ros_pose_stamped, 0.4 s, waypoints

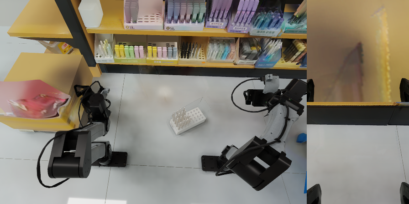R 278 -395 200, 75 4 -66, 5 -100 -1, 84. L 268 413 159, 62 78 -10, -15 -1 -99, 90. Camera -166 40 857, 50 3 -87, 5 -100 0
right_pose: {position: {x: 0.2783, y: -0.3953, z: 0.1996}, orientation: {x: -0.911, y: -0.022, z: -0.411, w: 0.013}}
right_gripper: {position: 0.0841}
left_pose: {position: {x: 0.2676, y: 0.4132, z: 0.1591}, orientation: {x: -0.684, y: 0.284, z: -0.187, w: 0.645}}
left_gripper: {position: 0.0904}

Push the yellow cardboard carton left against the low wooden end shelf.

right_pose: {position: {x: 0.2784, y: -0.3953, z: 0.1999}, orientation: {x: -0.911, y: -0.022, z: -0.412, w: 0.013}}
right_gripper: {position: 0.0840}
left_pose: {position: {x: 0.2513, y: 0.4355, z: 0.1687}, orientation: {x: -0.694, y: 0.231, z: -0.155, w: 0.665}}
left_gripper: {position: 0.0901}
